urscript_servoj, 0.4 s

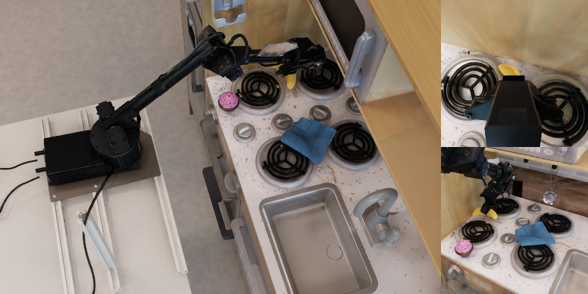R joints 12 61 -34 34 70 -108, 426 178 47, -17 49 -86, 96 29 -3, 23. Camera 81 -606 1148, 11 48 -87, 98 -22 0
servoj([0.2170, 1.0645, -0.5868, 0.5902, 1.2292, -1.8796])
rq_move(139)

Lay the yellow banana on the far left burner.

servoj([0.2269, 1.0084, -0.5056, 0.5438, 1.0400, -1.6115])
rq_move(190)
